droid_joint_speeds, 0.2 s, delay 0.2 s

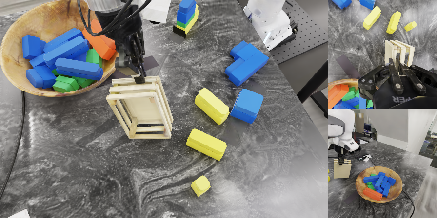R joints 28 -2 -18 -117 22 115 33, 525 173 193, -6 35 -93, 56 78 26, 12. Camera 631 489 685, -21 -40 -89, -89 46 0

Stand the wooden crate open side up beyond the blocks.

[0.05, -0.05, -0.01, -0.39, 1.04, 0.57, -0.85, 1.00]
